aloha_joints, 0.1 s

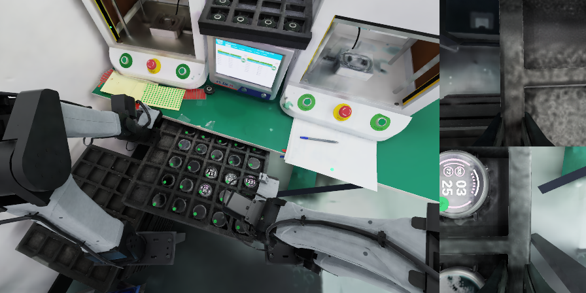R joints 62 80 17 -25 22 78, 124 -129 -34, 35 -14 -93, -28 -96 4, 15. L joints 7 111 50 -9 12 22, 369 246 -36, 36 -15 -92, -28 -96 5, 15. Camera 52 2 569, 42 0 -91, 0 -100 0
[0.130, 1.939, 0.880, -0.164, 0.205, 0.377, 0.15, 1.087, 1.390, 0.293, -0.428, 0.385, 1.360, 0.15]

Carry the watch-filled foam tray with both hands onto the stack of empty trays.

[0.132, 1.943, 0.886, -0.145, 0.215, 0.374, 0.00, 1.088, 1.390, 0.292, -0.416, 0.398, 1.357, 0.00]
